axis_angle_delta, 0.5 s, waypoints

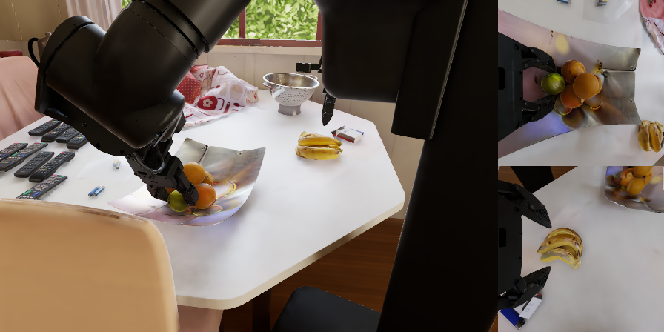R 159 -441 83, 0 30 -95, 32 -90 -29, 95. L 349 83 41, 8 -43 -90, -98 -19 0, 55. Camera -160 646 547, 43 -77 -48, -87 -48 0

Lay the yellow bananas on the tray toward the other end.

right position: 0.3 2.1 -5.4; rotation: 0.82 -0.57 -0.04 0.3; gripper: 9.5
left gripper: 1.4
